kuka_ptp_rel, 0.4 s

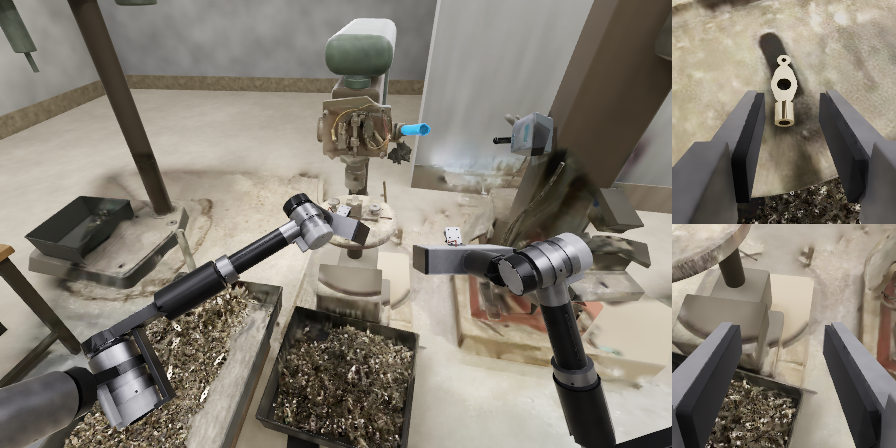R joints 133 -83 -110 -111 4 98 21, 654 -224 571, 80 1 -60, 1 -100 0, 32. L joints -137 -102 146 -70 -10 66 -32, 794 -35 513, 62 -35 -70, -49 -87 0, 22. Torso joints 76. Base. Camera 140 0 1038, 80 0 -60, 0 -100 0

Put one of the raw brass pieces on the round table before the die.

R: GRIP(32.2)
L: PTP_REL {A1 -0.53, A2 2.50, A3 -0.50, A4 -8.91, A5 -1.61, A6 7.92, A7 -0.48}
L: GRIP(22.1)
SET_base({forward 0.0, left 0.0, turn_left -0.05})
